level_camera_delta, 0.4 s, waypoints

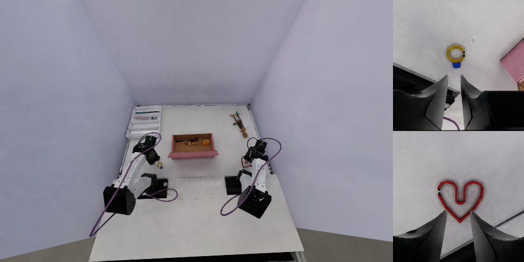R 394 889 328, 27 87 41, 82 2 -57, 36. L -280 870 303, -13 96 23, 80 -3 60, 18. Camera 957, 1 84 54, 100 -1 0

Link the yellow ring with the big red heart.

R504500501500501499500 L490522494498494503501
